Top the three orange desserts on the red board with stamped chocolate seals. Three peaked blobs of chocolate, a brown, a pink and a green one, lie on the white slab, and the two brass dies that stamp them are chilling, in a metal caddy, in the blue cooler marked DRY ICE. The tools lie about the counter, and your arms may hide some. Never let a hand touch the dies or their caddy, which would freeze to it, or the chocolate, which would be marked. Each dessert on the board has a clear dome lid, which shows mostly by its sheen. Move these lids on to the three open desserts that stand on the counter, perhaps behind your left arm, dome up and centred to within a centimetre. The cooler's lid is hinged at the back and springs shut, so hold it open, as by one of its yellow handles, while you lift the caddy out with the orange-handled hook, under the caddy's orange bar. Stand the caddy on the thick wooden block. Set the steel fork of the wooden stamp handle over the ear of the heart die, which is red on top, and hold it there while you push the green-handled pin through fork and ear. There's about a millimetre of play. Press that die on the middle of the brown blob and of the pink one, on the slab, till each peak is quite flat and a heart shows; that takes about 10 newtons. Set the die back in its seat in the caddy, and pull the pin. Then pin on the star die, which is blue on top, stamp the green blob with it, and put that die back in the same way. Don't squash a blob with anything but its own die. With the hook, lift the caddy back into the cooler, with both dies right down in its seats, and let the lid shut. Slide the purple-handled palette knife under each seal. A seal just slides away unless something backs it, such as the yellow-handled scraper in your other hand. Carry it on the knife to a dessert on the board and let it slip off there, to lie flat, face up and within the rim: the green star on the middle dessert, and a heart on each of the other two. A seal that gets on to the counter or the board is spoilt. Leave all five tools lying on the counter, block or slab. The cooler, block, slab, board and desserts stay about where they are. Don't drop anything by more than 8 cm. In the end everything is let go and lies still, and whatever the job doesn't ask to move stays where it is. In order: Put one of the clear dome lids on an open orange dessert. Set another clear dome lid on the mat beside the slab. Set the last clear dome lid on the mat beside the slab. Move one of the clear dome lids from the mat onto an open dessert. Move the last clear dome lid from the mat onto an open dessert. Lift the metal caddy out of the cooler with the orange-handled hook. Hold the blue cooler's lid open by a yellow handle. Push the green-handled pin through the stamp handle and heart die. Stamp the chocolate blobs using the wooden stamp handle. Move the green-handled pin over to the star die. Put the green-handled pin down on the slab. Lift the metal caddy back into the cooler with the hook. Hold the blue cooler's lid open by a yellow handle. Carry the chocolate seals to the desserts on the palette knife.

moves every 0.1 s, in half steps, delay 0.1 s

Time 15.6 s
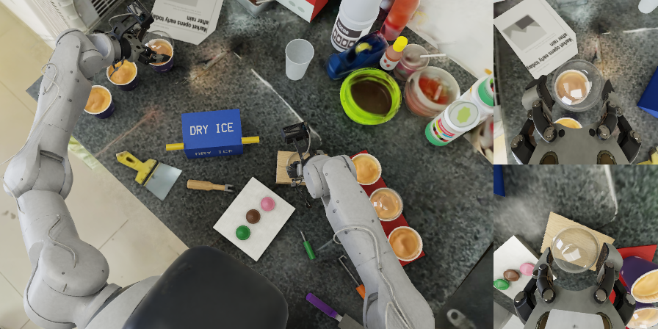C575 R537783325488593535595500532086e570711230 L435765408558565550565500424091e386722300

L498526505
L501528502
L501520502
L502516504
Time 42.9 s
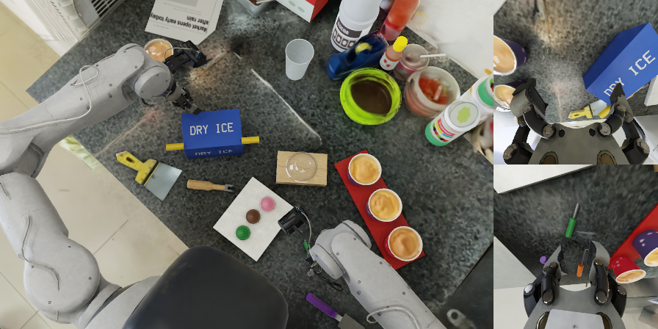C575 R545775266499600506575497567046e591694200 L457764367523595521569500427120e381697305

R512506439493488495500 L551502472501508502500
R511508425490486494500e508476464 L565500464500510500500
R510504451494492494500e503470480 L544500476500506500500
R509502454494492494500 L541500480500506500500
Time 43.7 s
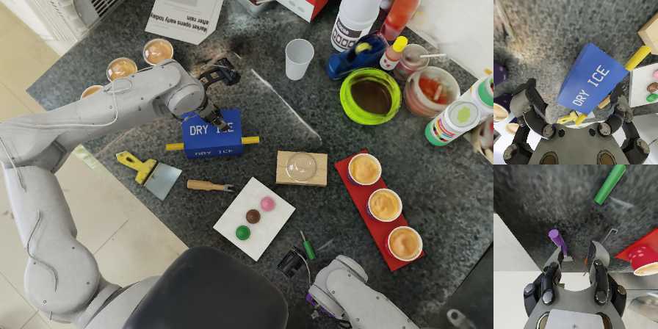C575 R549777243507600497563498577046e593689189 L477764357525595519561500421120e391700310

R513504440493488492500 L552502474501508502500
R511508428491486491500 L564502467500510500500
R507506450494492497500 L540500478
R503502480e496476497 L540500478500506500500
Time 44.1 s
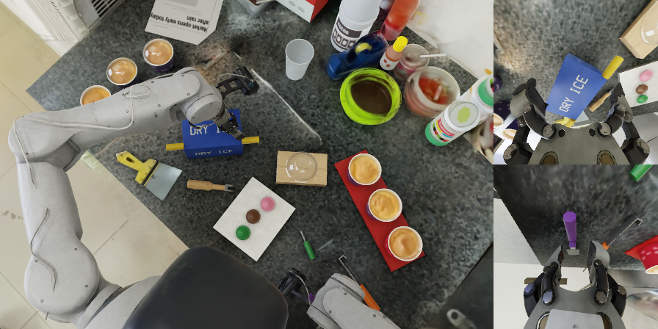C575 R551778231512599492557500582046e593686184 L488764351526595517558500418120e398701313

Re495468512 L554500473501508502500
R504496503 L568500465500510500500e549494514
L540500481e528488510
L537502484502506499500
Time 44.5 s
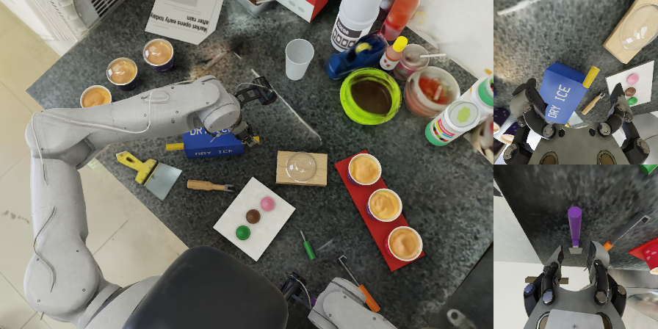C575 R551779230511599492557500582046e593683184 L498764345526595516553499415120e406701315

Re494476515 L551504477503506501500
Re494470517 L566504466500508500500
R505498502 L540502478500506500500
L538506482500506500500
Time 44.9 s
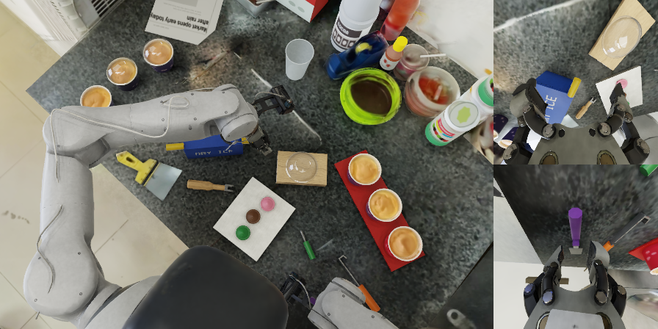C575 R551779230511599492557500582046e592680185 L508764340527595515549500413120e414701316

L551512477500508500500
Re495482512 L564512467500508500500
Re493478513 L538508482e535492501
L538510482500506500500e537492500
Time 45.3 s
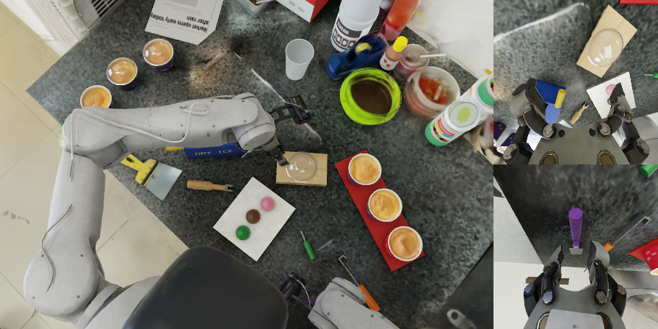C575 R551779230511599492557501583046e592678186 L518766335528595513545499411120e423702316

L549516477503508501500
L560520467500508500500
L537514480
Re494486510 L529514486500504500500
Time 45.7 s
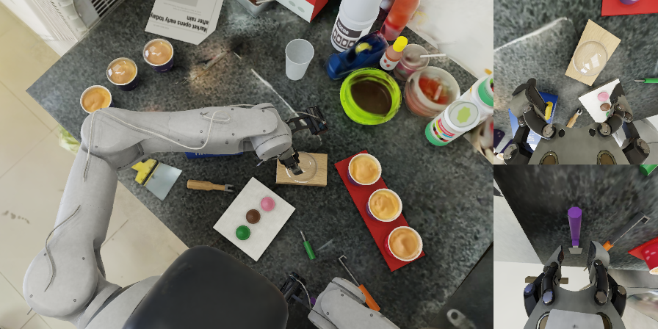C575 R551778230512599492556500583046e591676187 L528768330529595513541500409120e431702315

Re494484510 L529514486
L527514483501504502500
L521512488
L518510492500504500500
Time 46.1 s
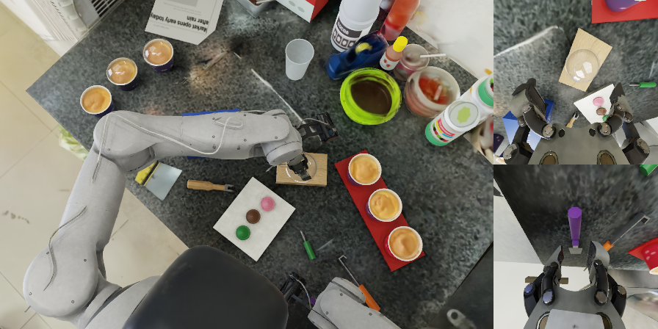C575 R551778230511599492556500583046e590674188 L533770327529595512539500408120e437703314

L515508494
L511508494
L509508495
Re496490509 L509508495
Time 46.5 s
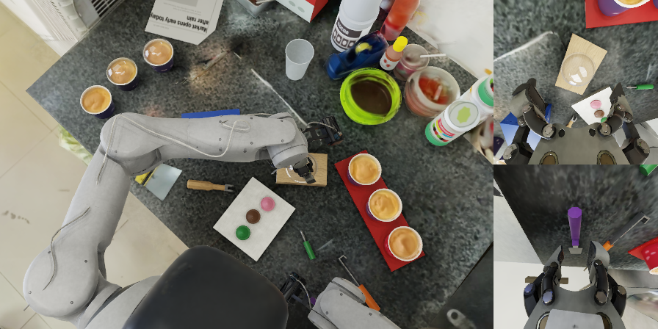C575 R551778230512599492556500583046e590674188 L536771326529595512537500407120e440703313

Re496490509 L509506495e511492499
L509506495500502500500e511492499
L505502502
hold
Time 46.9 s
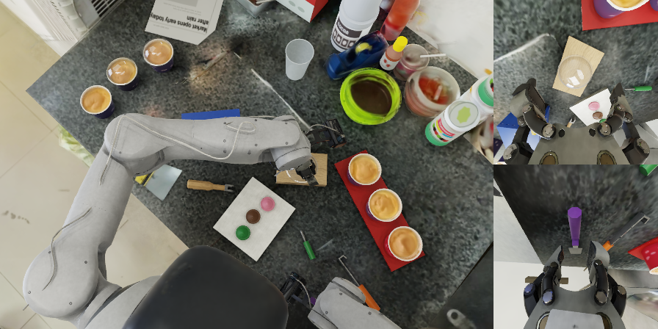C575 R551778230512599492556500583046e590673189 L538772324529595511537500407120e441703313

hold
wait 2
R489502506491500487500
R481504511483500473500
R472506515479494470500 L500522500
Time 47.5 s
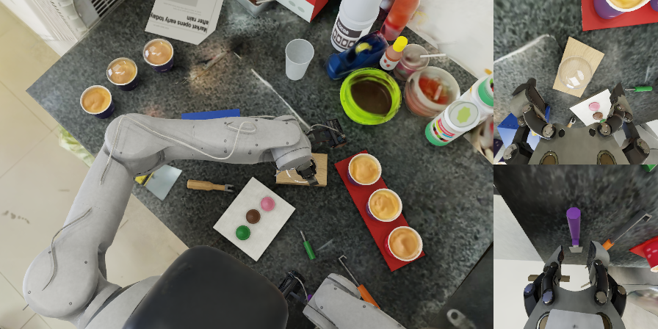C575 R551778231518598487559500581046e587672196 L538772325529595511537500407120e442703313

R472508515477494471500 L500542500
R478518514483494477500e425494617 L494552497
R482524510490496485500e432490588 L495544496
R494520506492496486500 L496534497
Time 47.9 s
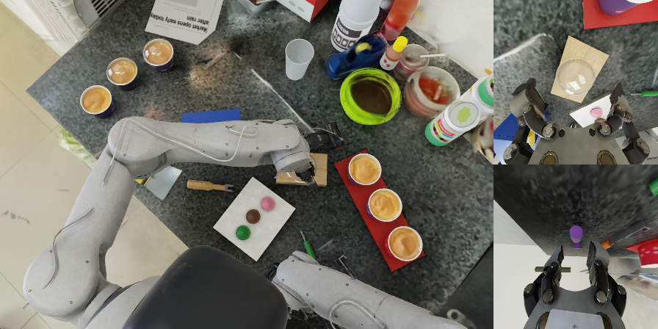C575 R546781233534591475557501582046e576672220 L538779325530595512537500407120e442706312

R497512504495498491500 L499520498
R498512496 L497518499
R501514497e477488517 L499518498
R499516498e475486516 L496520497
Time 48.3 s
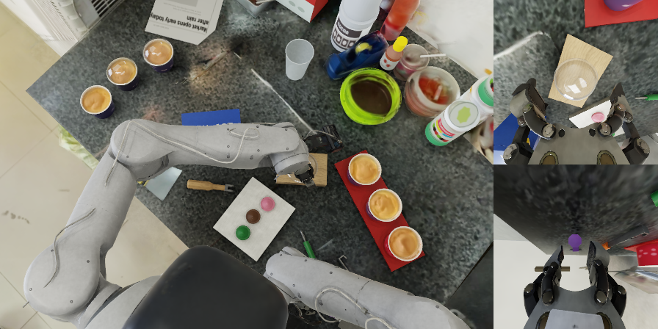C575 R545784234539588473557500582046e570672227 L538783325530595512537500407120e442708312

R504510500 L497516499
R502510499 L497514499
R499510498 L499514498
R499510498 L499516498
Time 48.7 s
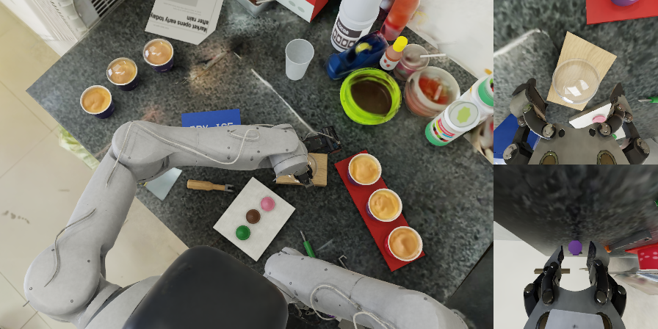C575 R545786234539588473557500582046e567671230 L538785325529595512537500407120e443709311

R499510498e489494508 L499514498
R499506498500500500494e489492506 L497508499501500502494
R503500501500498500494 L499504498500500500494
R502500499500498500488 L499502498500500500488
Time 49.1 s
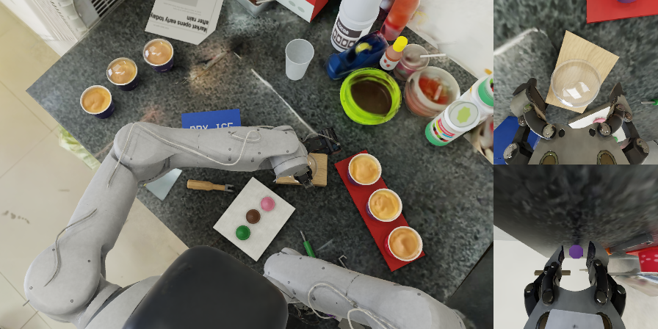C575 R545787233539588473557500582042e566671231 L538787325529595512537500407117e443710311

R502500499500500500488 L497502499498500501488
R499500498500500500488 L497502499498500501488
R499500498500500500488 L497502499500500500488
R499500498500500500488 L499502498500500500488
